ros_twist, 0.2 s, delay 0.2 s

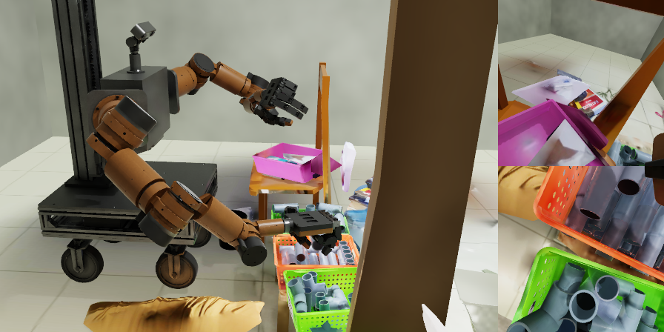R 641 -358 146, 4 17 -98, -98 21 0, 33, tips -93 -75 147, -105 -124 144, -67 -124 145, -37 -90 43, -19 -109 35. L 546 65 490, 74 1 -67, 59 -47 65, 63, tips -97 71 152, -111 135 153, -87 154 152, -36 90 43, -18 109 35. Camera 568 -1835 973, -10 93 -34, 99 11 0

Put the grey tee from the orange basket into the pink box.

right_twist: {linear: {x: 0.000, y: 0.000, z: 0.000}, angular: {x: 0.00, y: 0.00, z: 0.00}}
right_gripper: {position: 0.032}
right_thumb: {thumb_x: 0.000, thumb_y: 0.000, thumb_z: 0.000}
right_index: {index_x: 0.000, index_y: 0.000, index_z: 0.000}
right_middle: {middle_x: 0.000, middle_y: 0.000, middle_z: 0.000}
right_ring: {ring_x: 0.000, ring_y: 0.000, ring_z: 0.000}
right_little: {little_x: 0.000, little_y: 0.000, little_z: 0.000}
left_twist: {linear: {x: -0.093, y: -0.078, z: 0.013}, angular: {x: -0.10, y: -0.26, z: 0.06}}
left_gripper: {position: 0.061}
left_thumb: {thumb_x: 0.000, thumb_y: 0.000, thumb_z: 0.000}
left_index: {index_x: 0.000, index_y: 0.000, index_z: 0.000}
left_middle: {middle_x: 0.000, middle_y: 0.000, middle_z: 0.000}
left_ring: {ring_x: 0.000, ring_y: 0.000, ring_z: 0.000}
left_little: {little_x: 0.000, little_y: 0.000, little_z: 0.000}
